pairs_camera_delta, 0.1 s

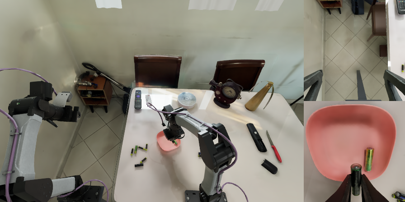R 120 225 881, 0 66 75, 92 -30 26, 14. L -391 66 702, 1 19 98, 100 5 -2, 90. Camera 885, 0 -64 -76

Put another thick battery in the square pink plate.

R: position x=-1 y=+0 z=+5 rotation rx=+1.8 ry=-0.9 rz=+0.3 grip=-6 | L: position x=+0 y=+0 z=+0
